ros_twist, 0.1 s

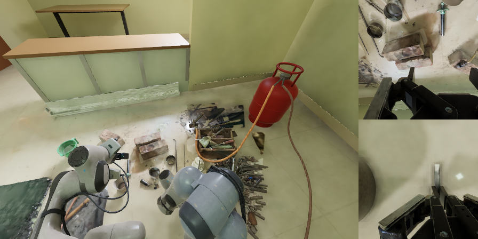R 187 -92 15, -22 -27 -94, -77 64 -1, 9. L 356 258 393, 49 -1 -87, 0 100 -1, 88. Camera -85 -66 1115, 70 -4 -71, -7 -100 -1

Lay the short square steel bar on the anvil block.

right_twist: {linear: {x: 0.017, y: -0.016, z: 0.116}, angular: {x: -0.08, y: -0.02, z: -0.09}}
right_gripper: {position: 0.000}
left_twist: {linear: {x: 0.097, y: -0.055, z: -0.091}, angular: {x: 0.12, y: 0.15, z: -0.44}}
left_gripper: {position: 0.088}
